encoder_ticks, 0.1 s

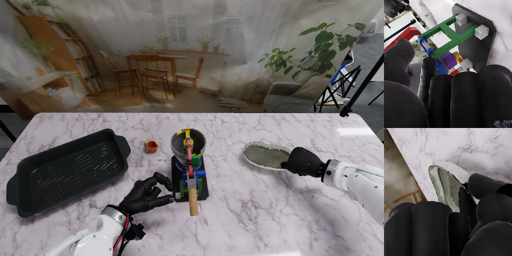R joints 113 38 -130 -56 -104 -17 -45, 514 -379 43, 27 -3 -96, -73 -66 -18, 2, tips -8 -141 181, 5 -151 183, -24 -135 99, -2 -129 88, 10 -129 84. L joints 97 -46 -48 -107 2 3 20, 368 47 135, 10 -99 -2, 93 10 -36, 20, tips -11 142 196, 0 163 186, -23 135 90, -9 132 79, 7 126 76. Camera 96 -11 705, 68 0 -73, 0 -100 1
3334,2485,566,1414,865,1858,1535,2,-8,-141,181,5,-151,183,-24,-135,99,-2,-129,88,10,-129,84,3151,1522,1498,827,2070,2086,2280,20,-11,142,196,0,163,186,-23,135,90,-9,132,79,7,126,76

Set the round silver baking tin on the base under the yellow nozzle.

3331,2477,575,1394,872,1856,1537,0,-8,-140,181,5,-151,183,-24,-135,99,-2,-129,88,10,-129,84,3151,1522,1498,827,2070,2086,2280,23,-11,143,195,1,162,185,-23,135,90,-9,132,79,7,126,76
